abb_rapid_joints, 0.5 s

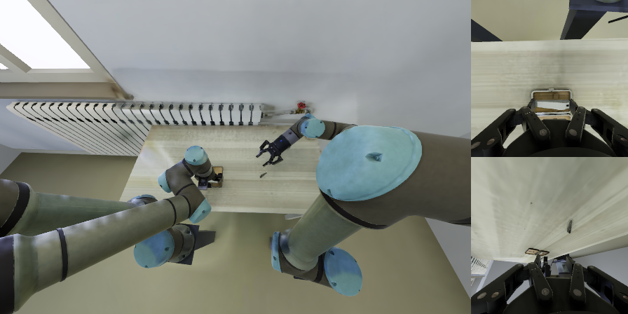R joints 81 -68 107 -85 -53 -148, 424 -74 105, -46 68 -57, -83 -56 1, 60. L joints 46 -97 147 -141 -90 -46, 307 193 38, 1 0 -100, -4 100 0, 77. Camera 79 9 770, 47 8 -88, 9 -99 -4
T_ROB_R: MoveAbsJ [80.9,-67.7,107.2,-85.2,-53.0,-147.5], vmax, fine, tool0;
T_ROB_R: g_MoveTo 59.8;
T_ROB_L: MoveAbsJ [45.9,-97.4,147.4,-141.1,-90.3,-45.8], vmax, fine, tool0;
T_ROB_L: g_MoveTo 76.7;

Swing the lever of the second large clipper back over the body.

T_ROB_R: MoveAbsJ [72.9,-68.4,104.2,-78.0,-58.7,-154.1], vmax, fine, tool0;
T_ROB_R: g_MoveTo 60.0;
T_ROB_L: MoveAbsJ [45.9,-97.5,147.5,-140.9,-90.6,-47.4], vmax, fine, tool0;
T_ROB_L: g_MoveTo 65.6;
